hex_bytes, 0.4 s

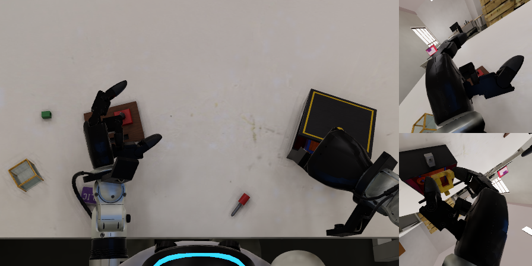R 214 769 213, 20 93 30, -91 6 42, 37, tips 4 62 132, 2 109 128, -40 44 61. L -113 760 318, 80 1 60, 51 49 -70, 94, tips -11 -29 130, -12 -142 133, -41 -42 56. Camera 874, -1 94 34, 100 1 0

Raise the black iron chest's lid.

6387FD6AE800800800B5C800800800800800800800800800800800800800800800000800800800800800800800800800
